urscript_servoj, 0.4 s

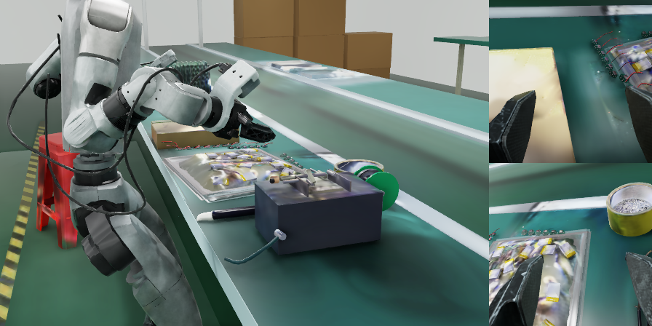R joints 9 -15 -49 -38 18 62 62, 227 -245 139, 84 40 -35, 30 -90 -31, 60. L joints 39 22 34 -58 -39 45 -24, 186 194 119, 85 -28 -45, -24 -96 14, 61. Camera -52 -1109 337, 27 92 -28, 96 -28 -2
servoj([0.1503, -0.2617, -0.8474, -0.6607, 0.3224, 1.0893, 1.0778]) # right
rq_move(68) # right
servoj([0.6839, 0.3859, 0.5925, -1.0158, -0.6769, 0.7901, -0.4233]) # left
rq_move(65) # left

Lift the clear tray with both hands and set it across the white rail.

servoj([-0.0229, -0.2760, -0.6065, -0.5973, 0.2288, 1.3653, 0.8667]) # right
rq_move(70) # right
servoj([0.4622, 0.5048, 0.0702, -1.0178, -1.0825, 0.8630, 0.4816]) # left
rq_move(69) # left
